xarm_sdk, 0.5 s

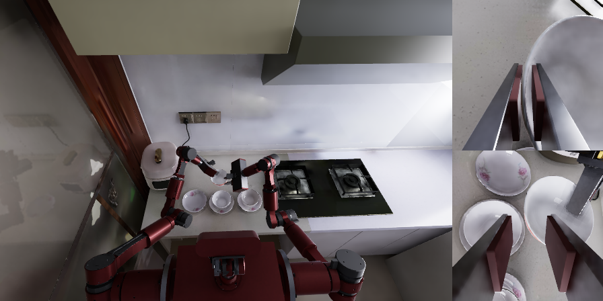R 510 -27 217, 23 57 -79, 96 1 28, 26. L 615 35 153, 8 -60 -80, -83 -48 28, 7. Camera -119 19 1201, 66 -4 -75, -5 -100 1
right.set_servo_cartesian([510.3, -26.7, 216.6, 160.6, -33.0, 101.2])
right.set_gripper_position(239)
left.set_servo_cartesian([615.3, 35.2, 152.9, 160.9, -32.6, -49.7])
left.set_gripper_position(62)

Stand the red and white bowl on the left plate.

right.set_servo_cartesian([503.6, -55.5, 215.1, 159.0, -35.3, 97.0])
right.set_gripper_position(632)
left.set_servo_cartesian([596.2, 66.1, 143.1, 160.8, -32.6, -40.9])
left.set_gripper_position(0)
